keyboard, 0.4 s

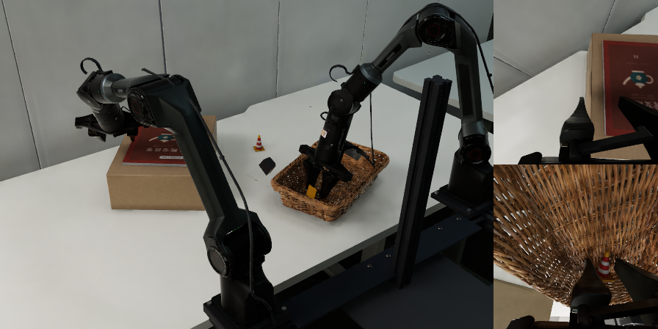R 172 764 1112, -23 96 -15, 56 0 -83, 41. L -308 656 1180, -2 81 58, 100 1 2, 61. Camera 805, 0 53 85, 100 0 0

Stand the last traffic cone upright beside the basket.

R> a1 r1 w1 x39
